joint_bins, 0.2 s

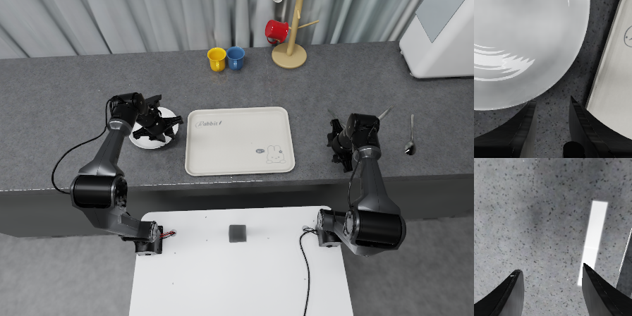R joints -7 64 -53 3 72 75, 212 -327 68, 20 -3 -98, -98 -11 -19, 44. L joints -7 88 -72 -11 67 -15, 305 223 67, 11 -18 -98, 19 -96 20, 29. Camera -188 -5 840, 46 0 -89, -5 -100 -2

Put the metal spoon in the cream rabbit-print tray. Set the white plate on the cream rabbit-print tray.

106 140 119 127 127 132 111 141 124 134 122 125 134 77
